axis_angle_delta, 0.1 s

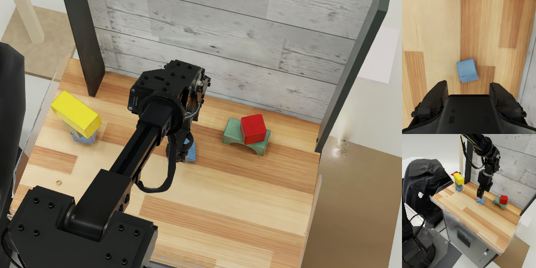R 320 -23 64, 1 1 -100, 100 0 1, 55. Camera 6 -120 846, 38 9 -92, 23 -97 0

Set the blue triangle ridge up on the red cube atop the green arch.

position: -0.1 0.4 -0.5; rotation: -0.04 -0.05 1.00 7.8; gripper: 5.6
